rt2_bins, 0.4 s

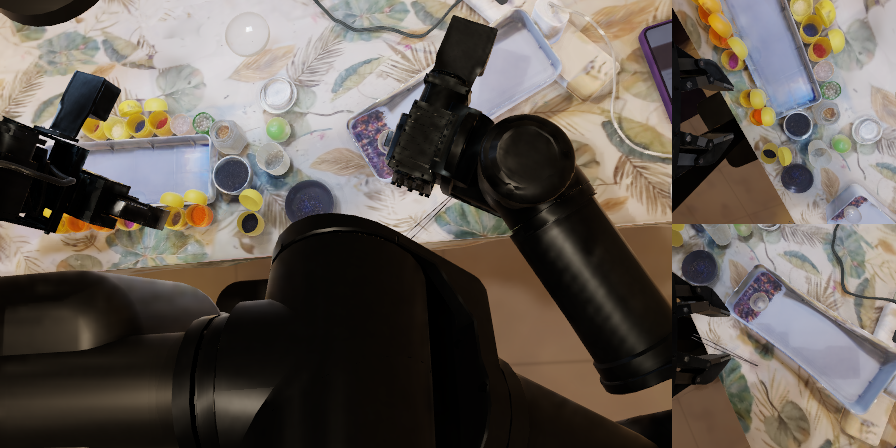R 207 -275 107, 8 3 -100, -46 -89 -7, 48. L 182 96 125, -7 -19 -98, -43 -88 20, 52. Camera 35 -278 811, 15 17 -97, -7 -98 -18

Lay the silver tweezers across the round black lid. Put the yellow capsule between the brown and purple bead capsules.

0 112 127 118 127 136 90 143 118 92 121 154 142 92 134
